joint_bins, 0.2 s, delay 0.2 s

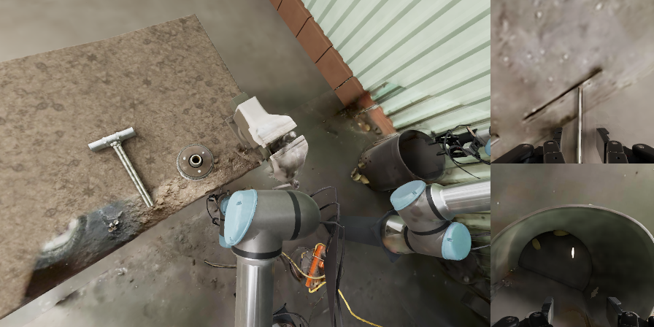R joints 4 -74 123 -140 -90 -7, 166 -773 401, 0 0 -100, 98 19 0, 60. L joints 59 -12 113 -201 -91 6, 484 173 18, 14 -10 -98, 59 81 0, 40. Camera 525 341 1128, 4 -32 -95, -51 -82 26

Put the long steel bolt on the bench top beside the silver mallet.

128 128 128 128 128 128 176 128 128 128 128 128 128 104
